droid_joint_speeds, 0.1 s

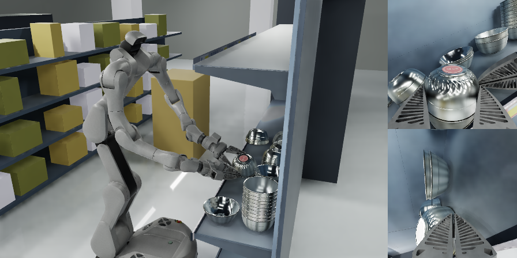R joints -52 3 8 -80 74 -48 -4, 598 -5 24, 69 62 -37, -28 -25 -93, 2. L joints 48 41 52 -106 -21 12 35, 585 81 59, 92 -21 -33, -32 -88 -34, 118. Base. Camera 945 -1666 898, -32 88 -34, 94 34 0

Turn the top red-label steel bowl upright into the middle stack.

[0.00, 0.03, -0.01, 0.01, -0.02, 0.04, 0.01, 0.98, 0.02, -0.01, -0.02, 0.00, -0.04, -0.02, 0.01, 0.20, 0.000, 0.000, 0.00]
